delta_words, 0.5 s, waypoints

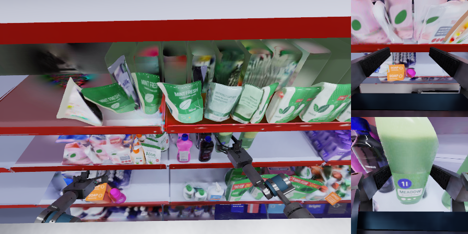R 255 741 593, -24 21 95, 97 -1 25, 78. L -391 781 401, -1 65 76, 100 0 1, 92. Base. Camera 848, -1 71 71, 100 1 0

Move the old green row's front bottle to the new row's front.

R right 1 up 15 near 7 tipaway 0 close 8 B500500500
